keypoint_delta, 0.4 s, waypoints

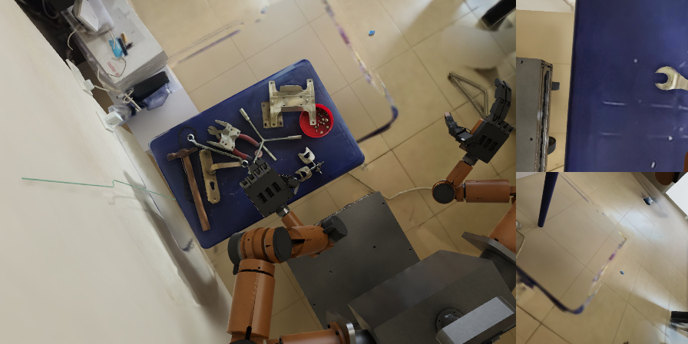R 742 1372 363, -35 63 69, -88 4 -48, 150, tips -94 -46 167, -184 -207 115, -160 -231 111, -37 -91 43, -19 -109 34. L 38 1428 133, 10 98 19, -96 4 28, 59, tips -94 72 151, -109 132 154, -84 149 151, -37 91 42, -18 109 35. Camera 1474, 0 99 10, 100 0 0

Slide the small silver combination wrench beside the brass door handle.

Ri500500500m500500500r500500500 L503522513524509454495498465t500503497i509488498m509488498r500500500l500500499
